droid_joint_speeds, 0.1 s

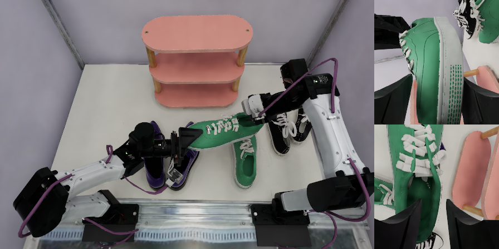R joints 6 80 90 -85 -47 -103, 262 -169 285, 11 75 -65, 87 25 44, 35. L joints -43 67 27 27 41 107, 205 -9 232, 7 -99 -13, 13 14 -98, 62. Camera -165 7 947, 51 2 -86, 1 -100 -2

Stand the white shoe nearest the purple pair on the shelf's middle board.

[-0.23, -0.23, -0.03, 0.03, -0.02, 0.08, 0.55, -0.07, -0.04, -0.05, 0.13, -0.31, -0.11, 0.76]
